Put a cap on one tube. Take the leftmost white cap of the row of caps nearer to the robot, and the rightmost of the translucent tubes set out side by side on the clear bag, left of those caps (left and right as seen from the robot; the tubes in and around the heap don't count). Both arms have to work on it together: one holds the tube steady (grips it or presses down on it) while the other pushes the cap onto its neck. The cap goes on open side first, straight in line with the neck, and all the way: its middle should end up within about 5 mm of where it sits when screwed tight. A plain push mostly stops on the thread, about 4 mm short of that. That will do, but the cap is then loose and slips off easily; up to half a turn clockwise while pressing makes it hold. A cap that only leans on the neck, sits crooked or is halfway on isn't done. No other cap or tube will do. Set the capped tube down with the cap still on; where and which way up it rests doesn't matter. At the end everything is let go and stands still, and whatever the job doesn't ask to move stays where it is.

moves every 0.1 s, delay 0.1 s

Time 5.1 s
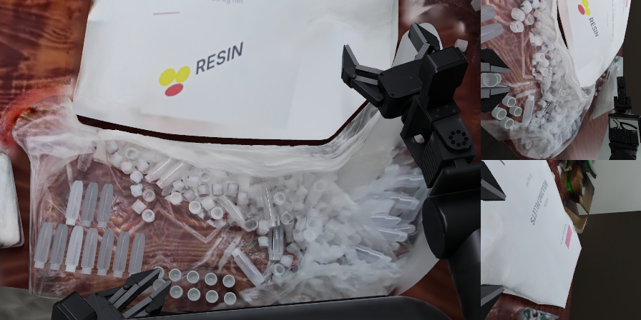C576 R545692345464520591593502536093e577658213 L470713260565545561573483434018e416638160

R472499437507482505486 L510467512487496481490
R472498438507483506480 L510471512486496481490
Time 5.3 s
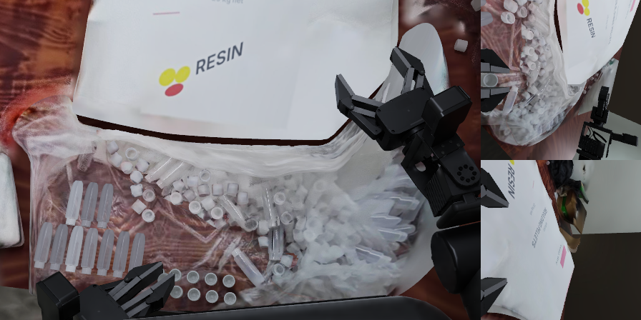C576 R539691333451513586587503549081e582657206 L473706262570541558571465439018e416637160

R472498439506483506487e515490477 L510471514487496481490
R471497440505483506481e514490481 L510473515487496481490
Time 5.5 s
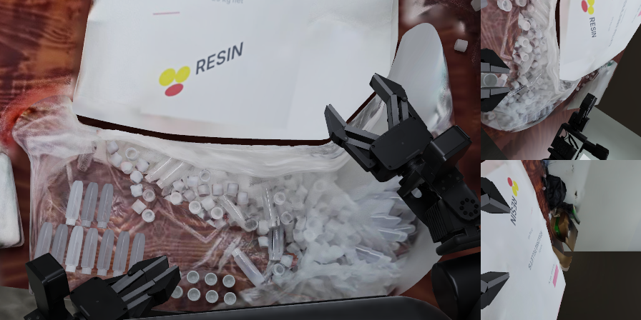C576 R534689321441506580580503559070e584655201 L475701264574537556567449446018e416637160

R469497440505483505487 L510474516487496481490
R467496442505484505482 L510475517488496481490
